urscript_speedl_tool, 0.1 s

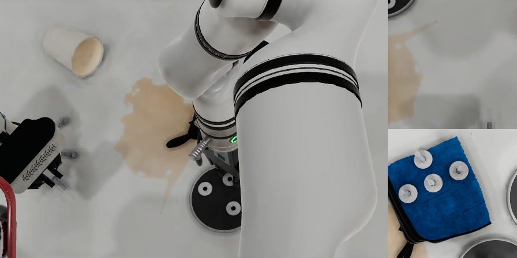R -75 836 330, -4 100 -1, 77 2 -64, 20. L -349 841 346, 10 99 1, -67 8 -74, 10. Camera 871, -14 89 43, 99 15 0

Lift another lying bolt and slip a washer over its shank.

speedl(in_tool([-0.031, -0.081, -0.166, 0.23, -0.24, 0.19]), a=5) # right
rq_move(196) # right
speedl(in_tool([0.133, -0.143, -0.061, 0.63, 0.46, -0.05]), a=5) # left
rq_move(255) # left
